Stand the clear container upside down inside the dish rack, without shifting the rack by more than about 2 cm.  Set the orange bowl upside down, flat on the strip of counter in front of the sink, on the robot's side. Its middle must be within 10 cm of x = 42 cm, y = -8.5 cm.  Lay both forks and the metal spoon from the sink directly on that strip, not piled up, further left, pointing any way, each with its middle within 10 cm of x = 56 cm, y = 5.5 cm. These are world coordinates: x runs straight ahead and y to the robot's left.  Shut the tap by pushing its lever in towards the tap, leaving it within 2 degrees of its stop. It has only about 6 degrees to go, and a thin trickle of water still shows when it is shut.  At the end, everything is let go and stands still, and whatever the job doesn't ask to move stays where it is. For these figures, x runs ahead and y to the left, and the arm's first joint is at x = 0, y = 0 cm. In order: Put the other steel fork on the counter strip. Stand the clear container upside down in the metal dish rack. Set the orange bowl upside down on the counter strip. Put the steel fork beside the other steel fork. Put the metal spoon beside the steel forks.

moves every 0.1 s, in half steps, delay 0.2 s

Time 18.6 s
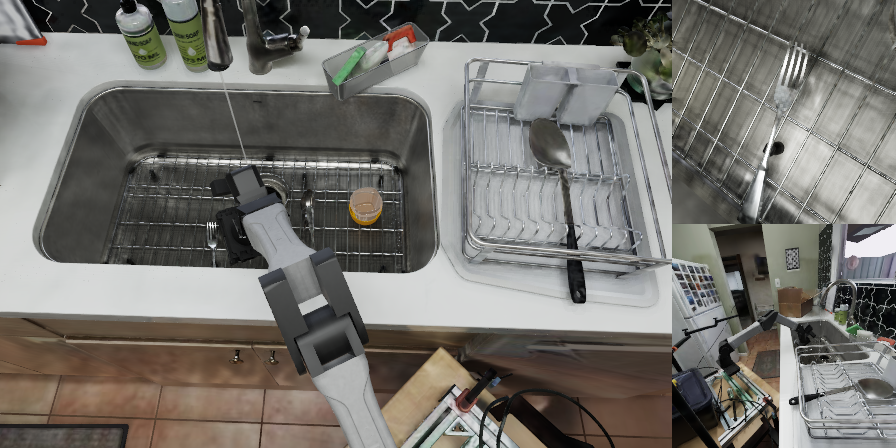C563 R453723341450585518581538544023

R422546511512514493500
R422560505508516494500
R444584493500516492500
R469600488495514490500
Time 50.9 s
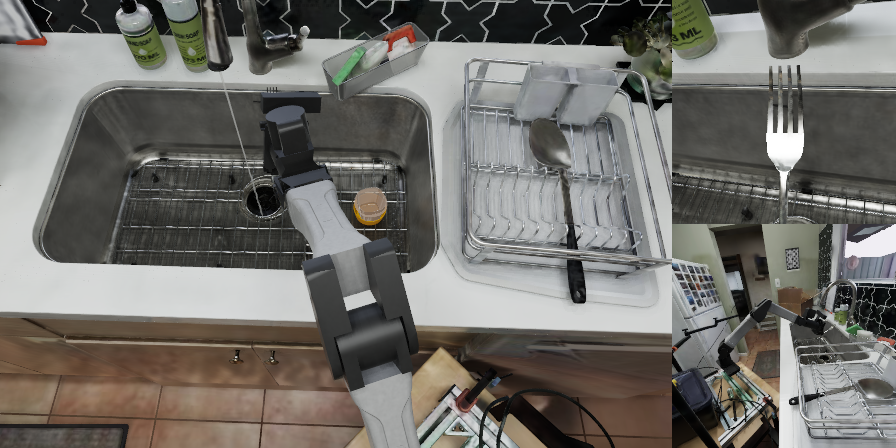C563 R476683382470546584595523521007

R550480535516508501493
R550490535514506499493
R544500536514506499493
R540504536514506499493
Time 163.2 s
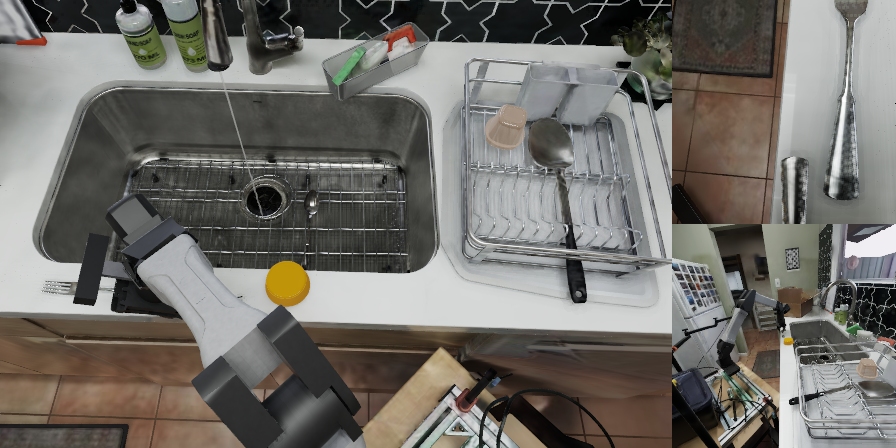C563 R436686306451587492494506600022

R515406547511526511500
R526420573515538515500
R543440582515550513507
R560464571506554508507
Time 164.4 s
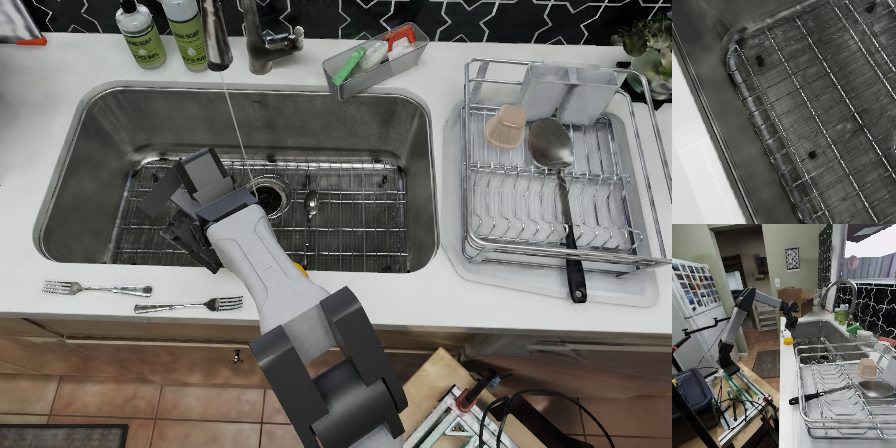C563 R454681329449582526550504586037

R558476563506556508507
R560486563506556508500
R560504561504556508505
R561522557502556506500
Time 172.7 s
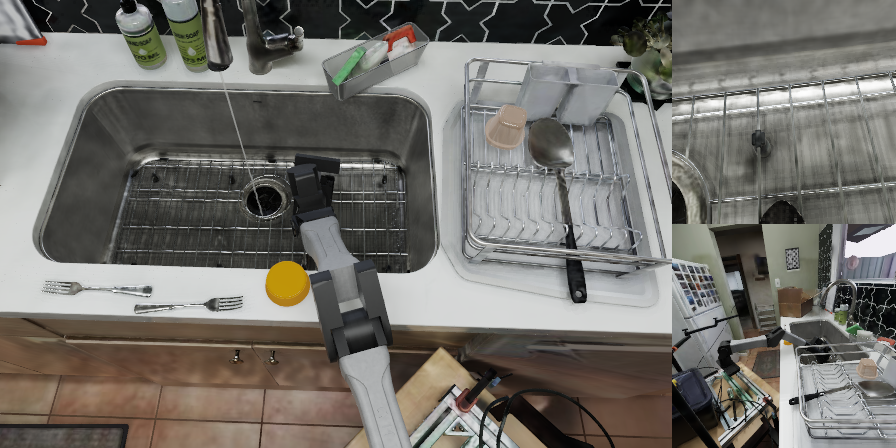C563 R489741384497566575599512493028

R505488518508490498500
R509488516508492498500
R507482522510492497500
R505476524512492497500
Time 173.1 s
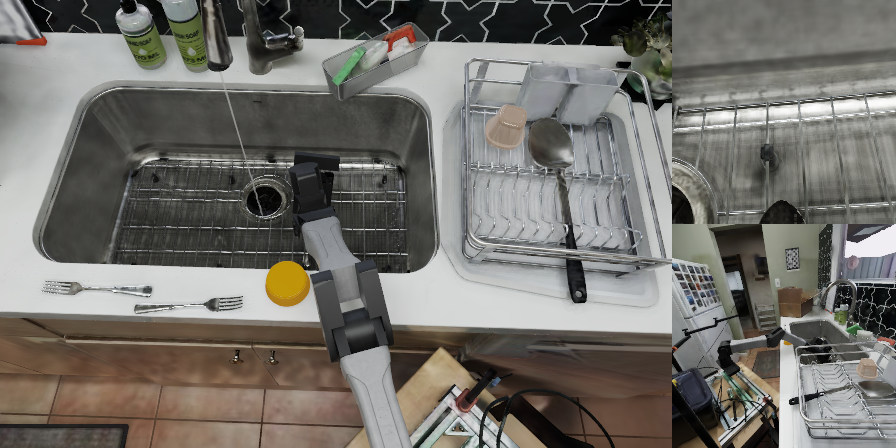C563 R489739386494563578599513497028

R505472526514494499500
R506466530518496499500
R508466528516498499500
R509470523514500497500
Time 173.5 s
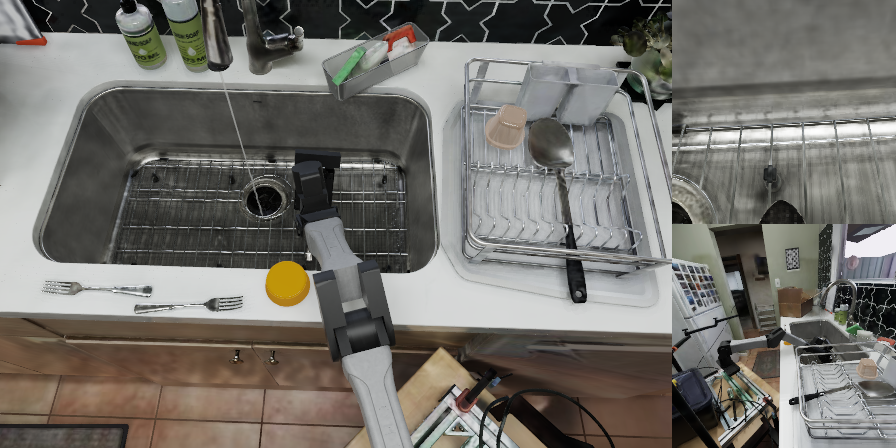C563 R489738389492558581599513500028

R511472521514500497500
R511466525516502497500
R513466523514502497500
R515460523514502497500
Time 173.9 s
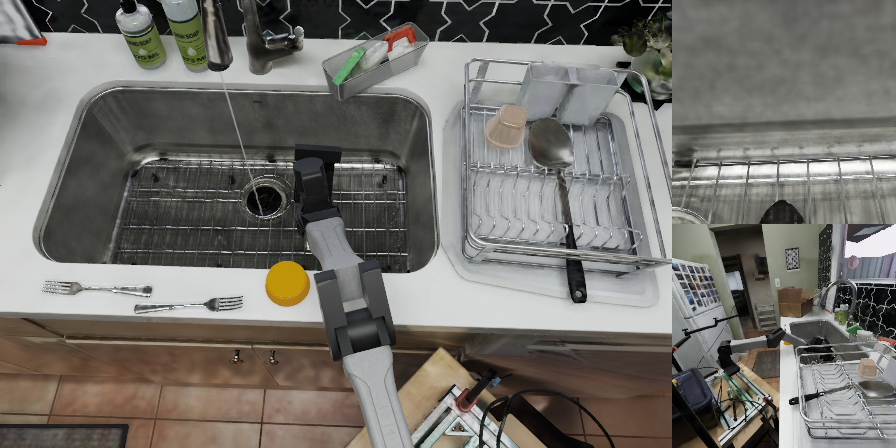C563 R489733393491550586599514502028

R516450527516504497500
R515436525514504495500
R515422525510504495500
R509398520508502496500
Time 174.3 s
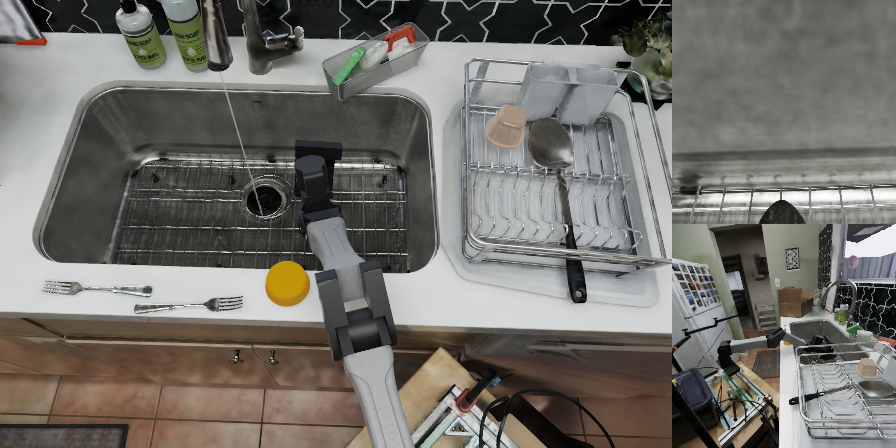C563 R489729396491543590599514504028

R503366518508502496500
R488346501508498494500
R487348511512500497500
R480352497512498495500
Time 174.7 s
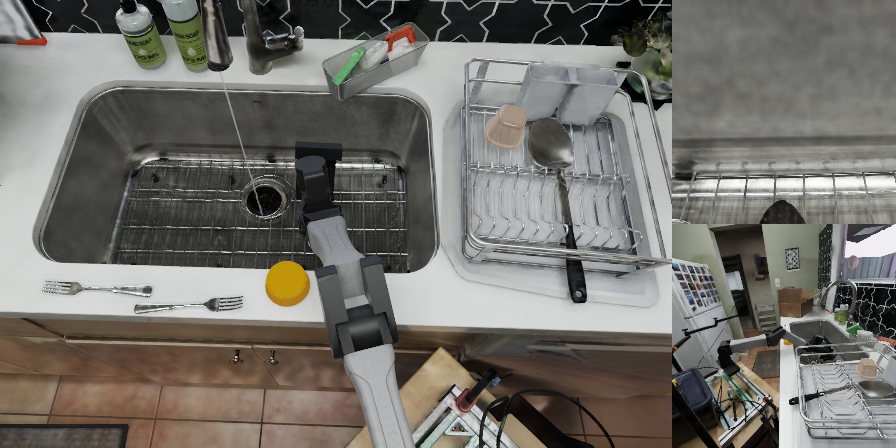C563 R490729393491547588599512504028

R467370476508494494500
R466398474506494494500
R456396470506492494500
R456390464504492492500
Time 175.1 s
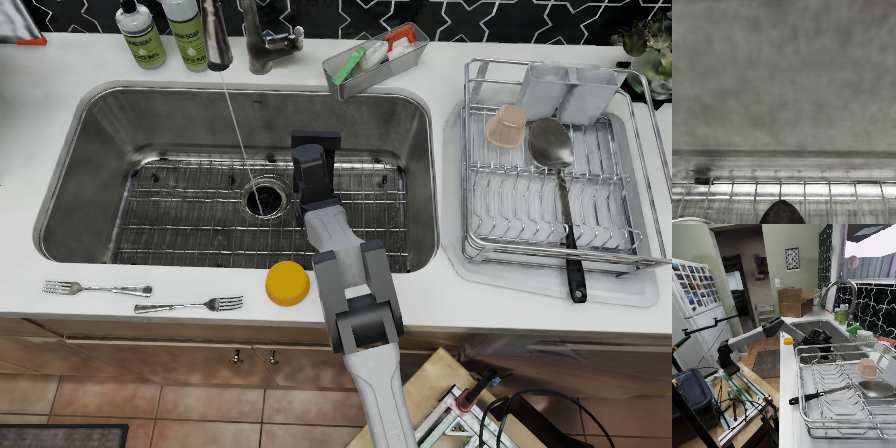C563 R489717390491549587599510505028

R455378457504490492500
R462378472508492494500
R448364463506484494500
R433362446499478490500
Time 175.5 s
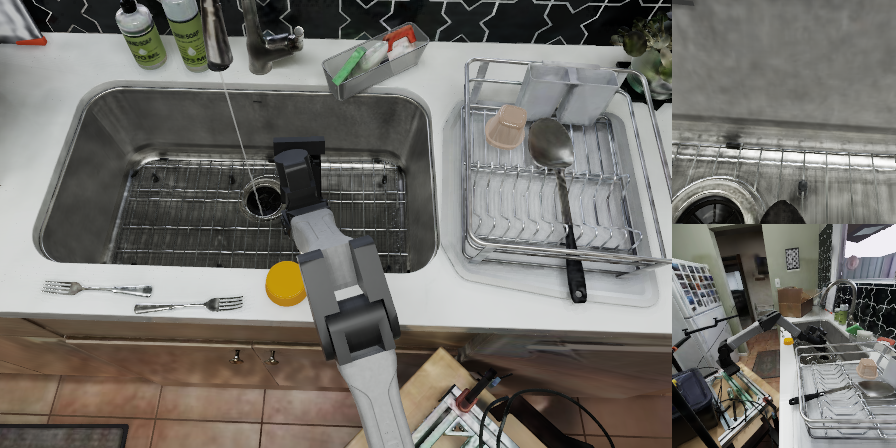C563 R483713381488554583599506510028

R410356435497466490500
R422370464506472496500
R416368465508466500500
R416376461502460498500
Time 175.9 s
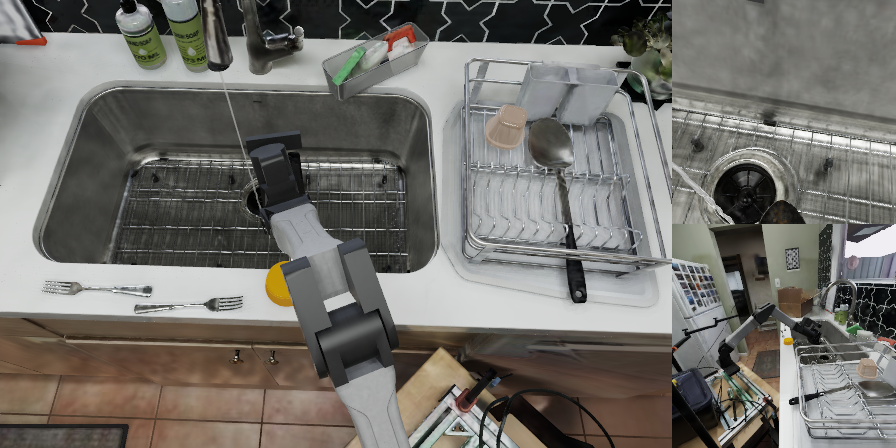C563 R474702371483561577598502520028

R405374455500452498500
R417376481508462504500
R409358489514462507500
R438366502516474507500
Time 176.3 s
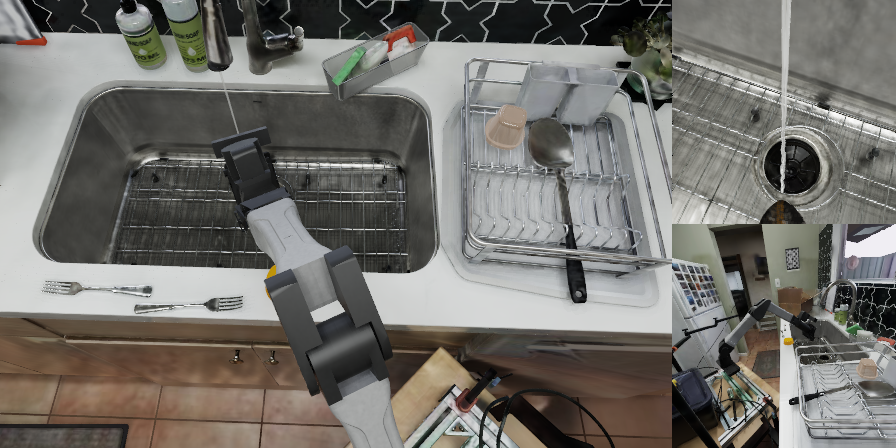C563 R464697363472568567593501538028

R432358498516470507500
R436364496514472507500
R432366494514472507500
R440378495515476509500
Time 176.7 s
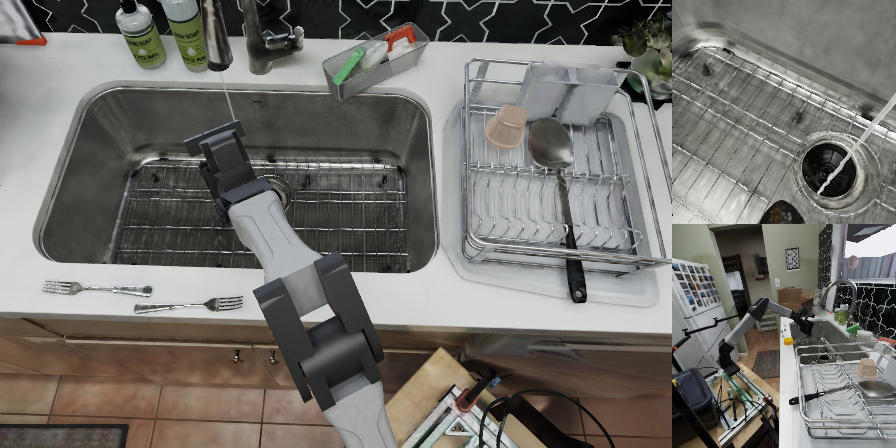C563 R457692360464570562587502548028

R452394497515480509500
R468412500512486507500
R478422501512490505500
R480422505514494505500
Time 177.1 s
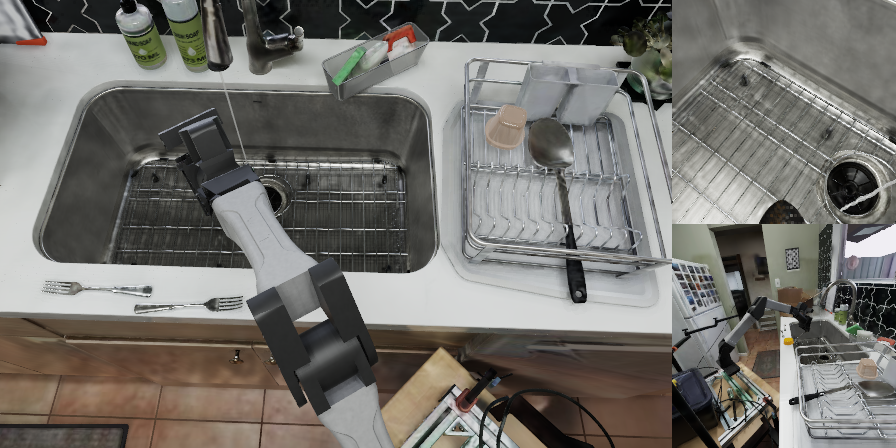C563 R449684359457569557582503558028

R482426505512494505500
R482426505512494505500
R482424507512494507500
R484432507512496507500
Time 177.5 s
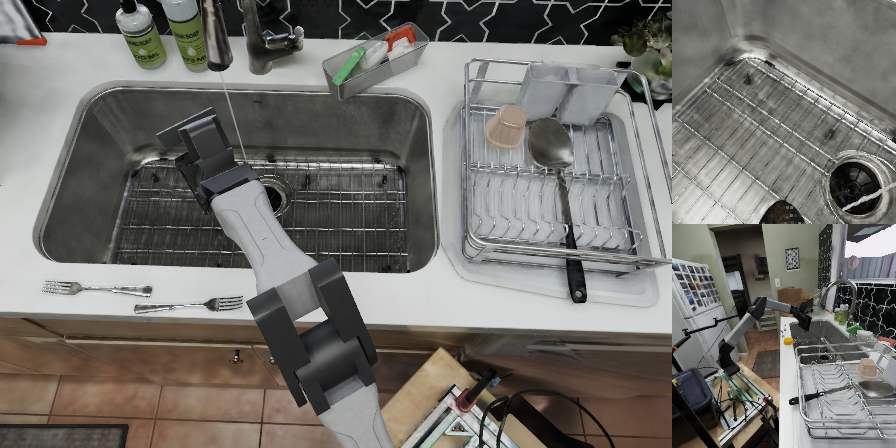C563 R449684358456570556581503559028

R488442503510498505500
R492456502508498504500
R498474502
R502496502
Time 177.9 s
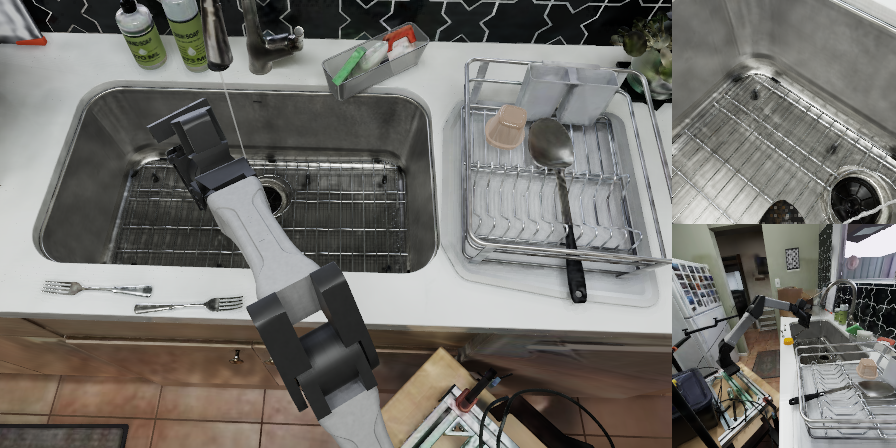C563 R447676359453566558579502561028

R504510500
R504512500
R504512500
R504512500
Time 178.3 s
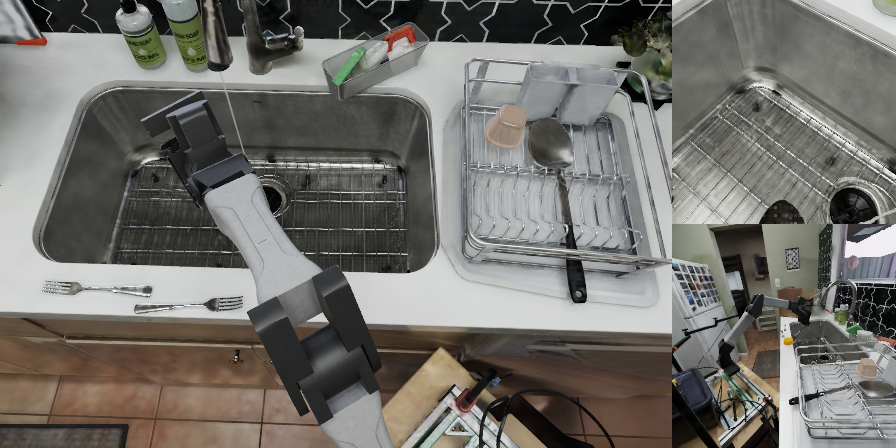C563 R446673359452564559579502562028

R504512500
R504512500
R504512500
R504512500
R504512500
R504512500
R502512500
R502512498
R502512498
R502512498
R500512494
R498512492498498498500
R497510486498494498500
R493506480498490498500
R484502463498478496500
R475490451498470498500
R464478434500460498500
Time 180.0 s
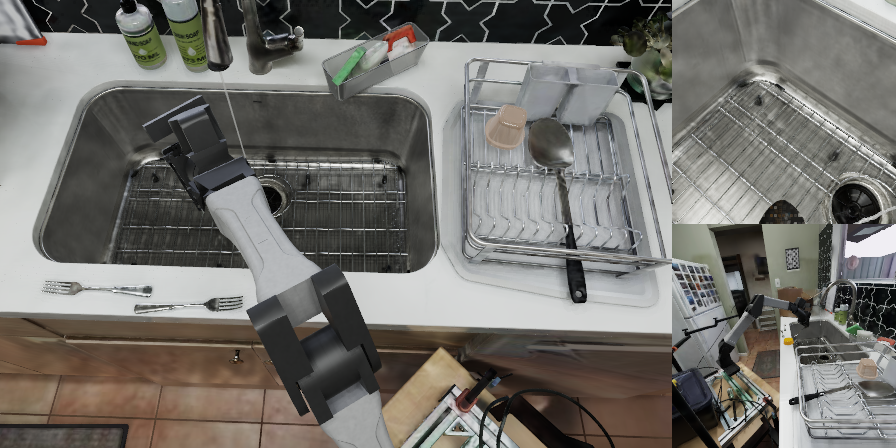C563 R446676358451566557577502564028

R455460420502452500500
R449446415504448500500
R447442415506446502500
R451450415506446502500
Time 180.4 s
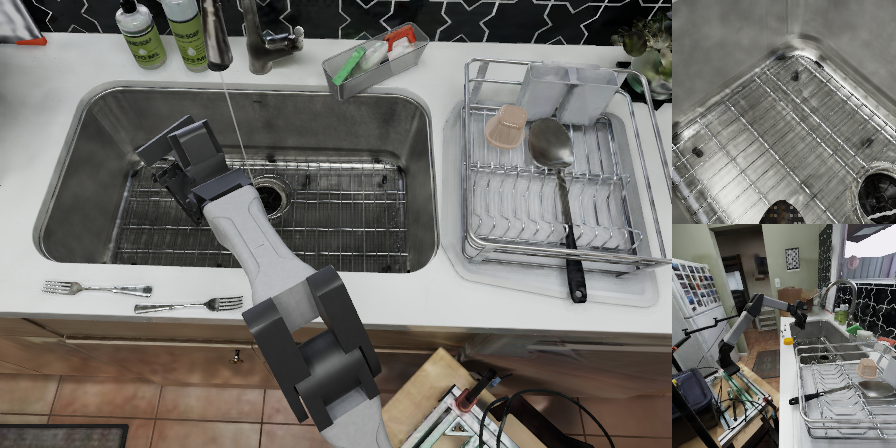C563 R444680350446570547567503574028

R455458414504446500500
R457468414502446498500
R459472420504448500500
R465468442506460504500
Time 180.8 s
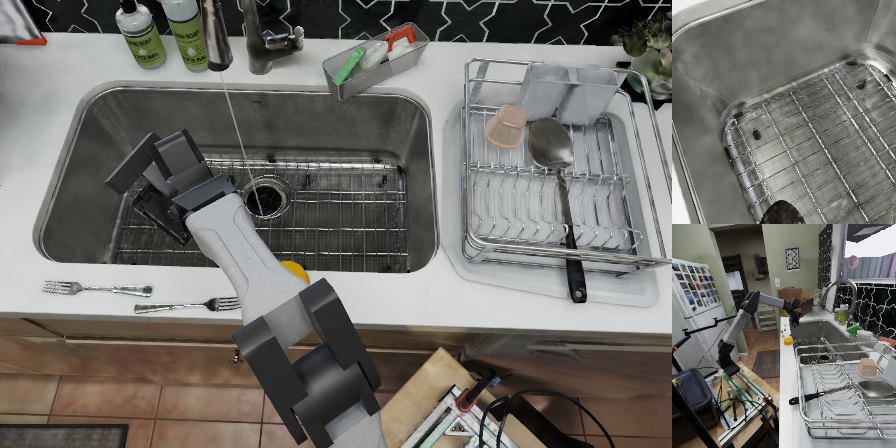C563 R437676337436571528543503590028

R469472454506466504500
R478478459504472504500
R480482461504474504500
R482480471504480504500
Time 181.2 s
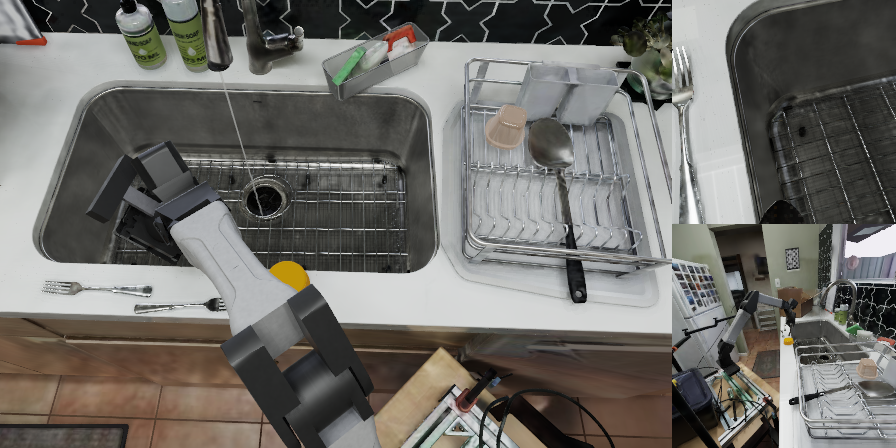C563 R432677329432572514524503597028

R484486473502484502500
R487488477502488502500
R487492477502488502500
R487498477500488500500
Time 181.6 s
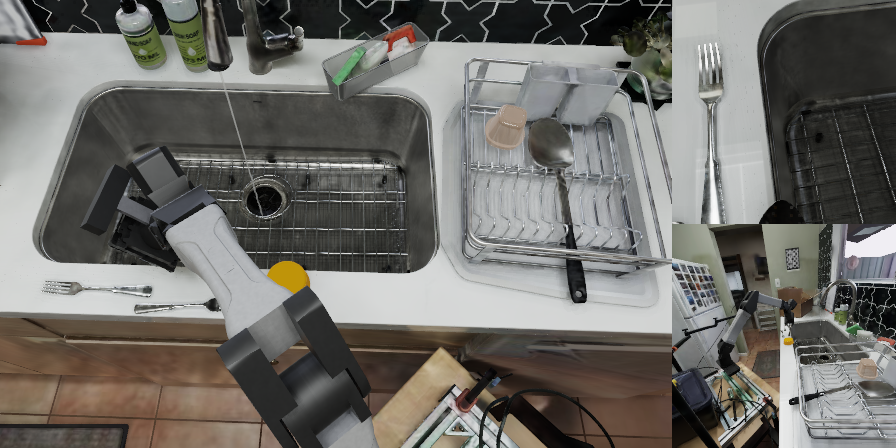C563 R430678326431571509516503599028

R489496481500490500500
R489500481500492500500
R489504481500492500500
R489504483500492500500
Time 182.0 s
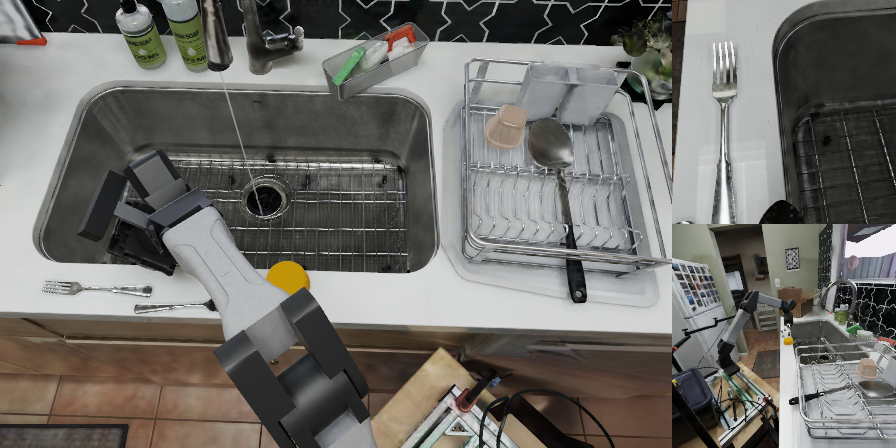C563 R429678324430571507512502599028

R491504484500494500500
R493502486
R495502488
R495502488
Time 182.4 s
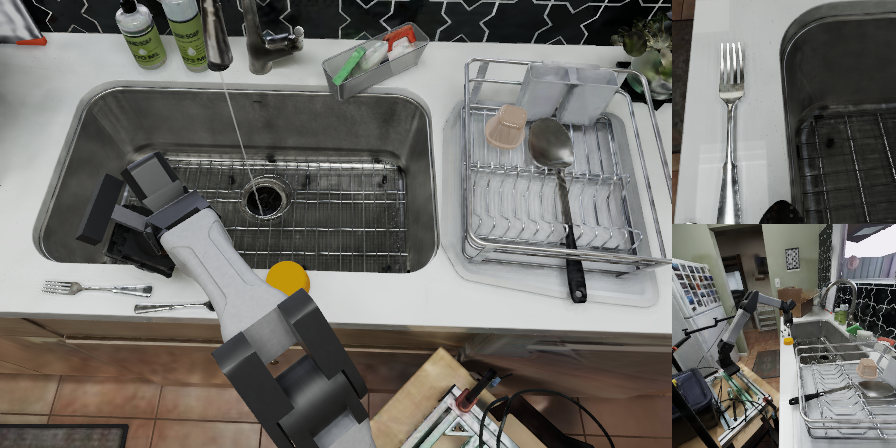C563 R429678323430571506510502600028

R493500488
R493498490
R496496494
R498494498
